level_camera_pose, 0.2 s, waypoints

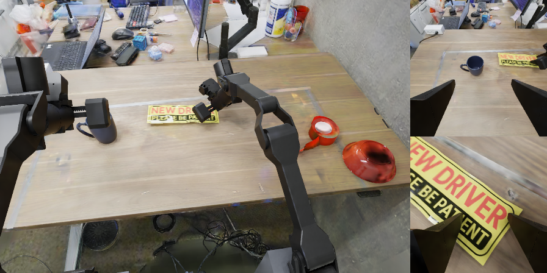R 17 702 722, -39 84 38, 74 3 68, 69. L -299 434 432, -10 65 75, 99 0 13, 86. Camera 723, 0 76 64, 100 0 0
R504676431461584538574503568069 L425609358490565575599500513086

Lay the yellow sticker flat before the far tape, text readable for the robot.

R505677432456582537569504572069
